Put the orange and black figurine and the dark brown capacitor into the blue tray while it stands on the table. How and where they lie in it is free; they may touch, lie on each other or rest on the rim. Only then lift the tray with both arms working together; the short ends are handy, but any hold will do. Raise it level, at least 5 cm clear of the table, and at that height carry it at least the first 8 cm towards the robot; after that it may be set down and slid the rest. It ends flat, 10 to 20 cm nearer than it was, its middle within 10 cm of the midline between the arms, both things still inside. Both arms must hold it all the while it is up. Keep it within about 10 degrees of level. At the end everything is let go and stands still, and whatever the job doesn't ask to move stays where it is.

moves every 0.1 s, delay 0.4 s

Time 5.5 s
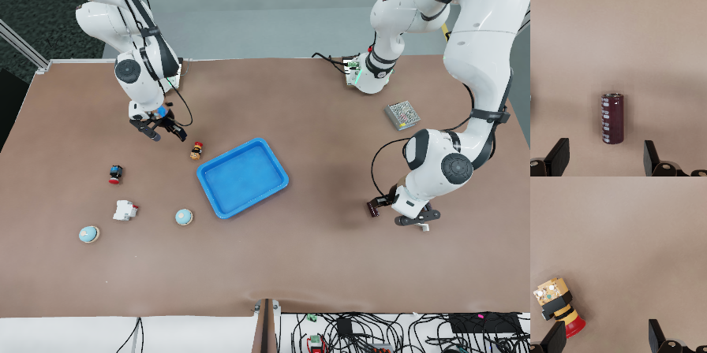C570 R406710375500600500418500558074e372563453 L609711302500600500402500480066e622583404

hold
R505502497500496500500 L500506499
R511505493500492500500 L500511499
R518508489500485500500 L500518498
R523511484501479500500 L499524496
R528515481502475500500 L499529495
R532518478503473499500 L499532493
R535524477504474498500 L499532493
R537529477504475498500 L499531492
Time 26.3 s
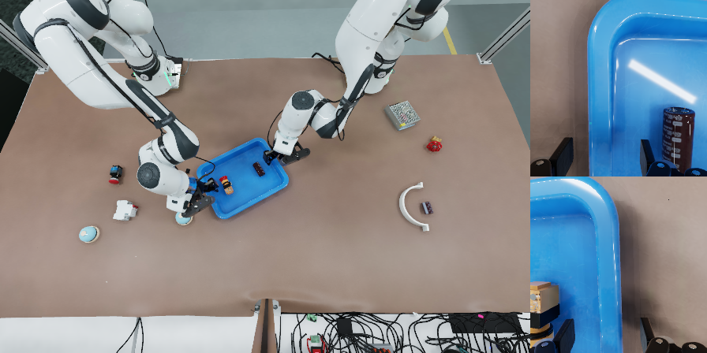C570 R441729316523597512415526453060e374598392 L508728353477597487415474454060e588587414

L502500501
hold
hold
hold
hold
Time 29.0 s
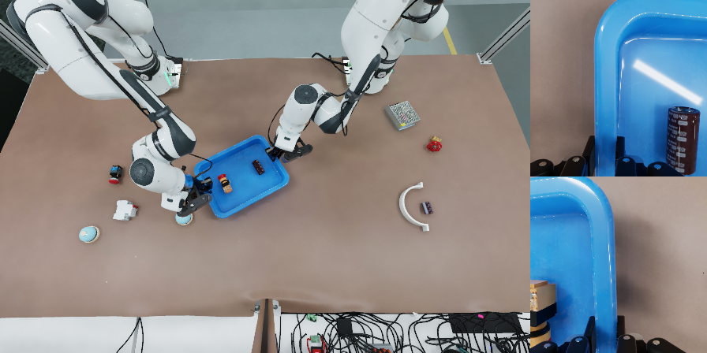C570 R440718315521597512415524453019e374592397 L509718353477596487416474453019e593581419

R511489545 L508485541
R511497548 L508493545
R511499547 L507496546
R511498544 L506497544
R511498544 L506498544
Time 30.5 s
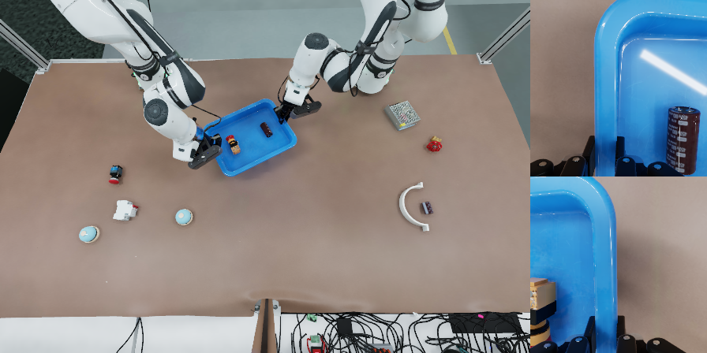C570 R448711356521597513416525453019e376574418 L518711392477597489415475455019e603568439

R503527487 L495527493
R502525487 L494525494
R502523486 L493523493
R502520486 L493521493
R502516485 L494516492
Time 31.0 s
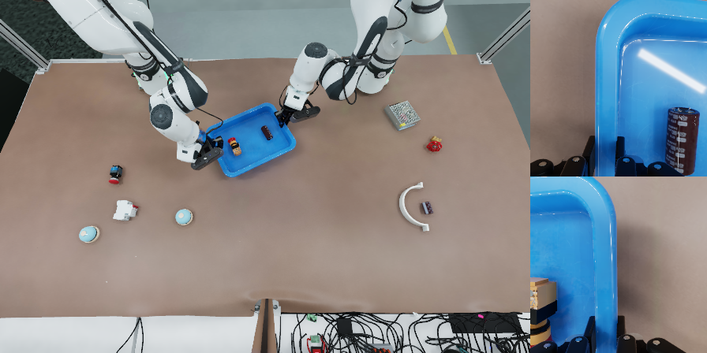C570 R448721357522596514415526454020e377577414 L518720392476596488415474455019e598571435

R503514485 L494514492
R503514485 L495514492
R504514485 L495514492
R504515485 L495515492
R504516485 L495516493
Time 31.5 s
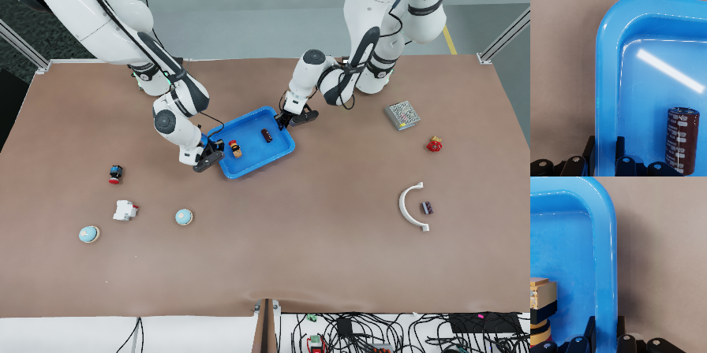C570 R448726358522596514415526454019e378579411 L518725393476596489415474455019e593574432

R504515485 L495515492
R504512485 L495512492
R504510485 L495510492
R504508485 L496508492
R504508486 L496508492
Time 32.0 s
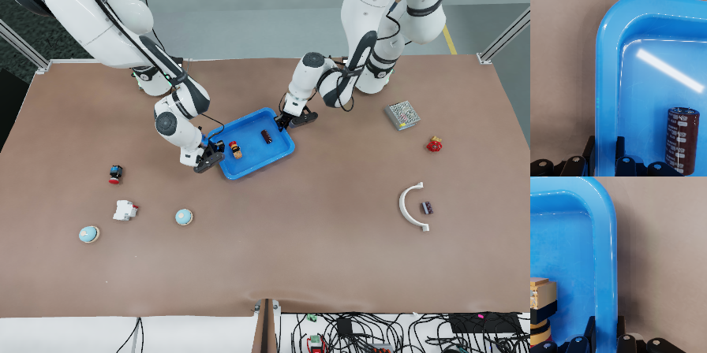C570 R448729358522596514415526454019e378581409 L518728393476596489415474455019e591575431

R504508486 L496508493
R504507488 L496508494
R504507491 L496508495
R504506493 L496508496
R504506493 L496508496
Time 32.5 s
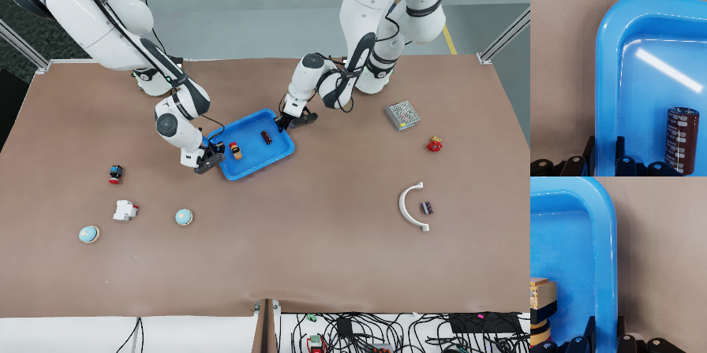C570 R448729356522597513415526453020e378581408 L517729392476596488415473454019e591576431

R504503493500501499540 L496505496500500499540
R504500493500501499540 L496502496500500499540
R504500493500501499540 L497502496500500499540
R503500494500501499530 L498502499500500499531
R500495496500501500518 L501497504501501498520
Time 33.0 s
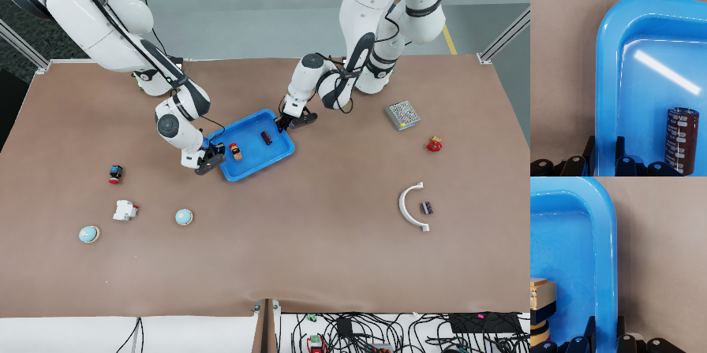C570 R448729356521597513415525453019e378582407 L517729392476596487415473454019e590576431

R498489496500501500506 L503491507501501498508
R495480496 L506480509
R492470496 L509471510
R488458497 L513458512
R485448497 L517448513
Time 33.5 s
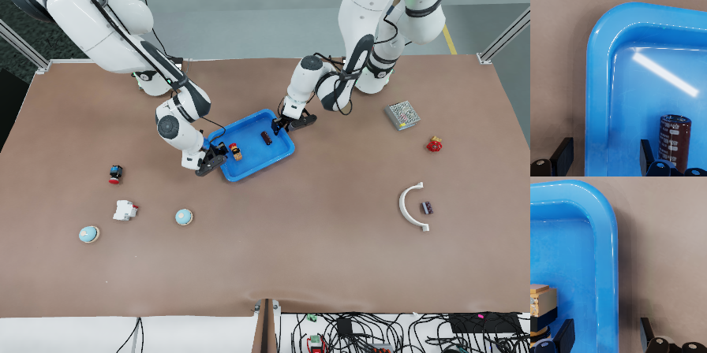C570 R449729354522597512415525453060e378582408 L516729389476596487416473453060e590576431

R485444499 L522446515
R486445501 L526447517
R488453504 L527455517500502498500
R490461505 L526463517500503498500
R493474507 L522476515500503498500
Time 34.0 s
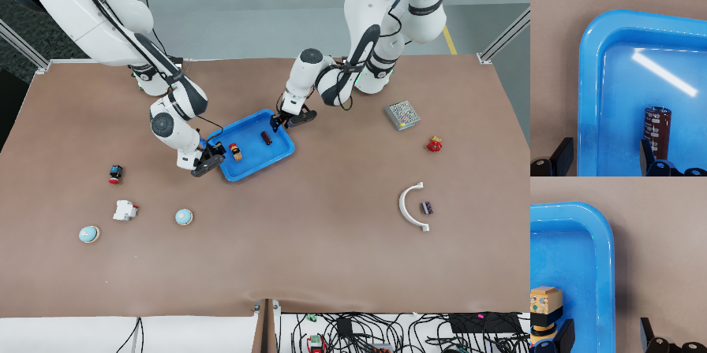C570 R446719350521597511415524454060e376578412 L515718389476596487417473452060e597572435

R495484508502499498500 L518487513501503498500
R497490508502499498500 L515494512501502498500
R498493509502499497500 L513498511501502498500
R498493508502499497500 L512498510501502498500
R498493508502499497500 L512498510501502498500
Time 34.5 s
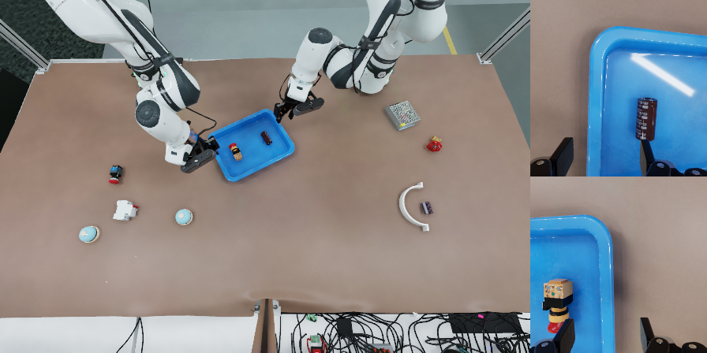C570 R444707349520597511414523454060e375573420 L519705391476596486417472452060e607566443

R497493507 L510496508
R497494505 L508495505
R497496504 L505495503
R498498504 L503497501
R499500502
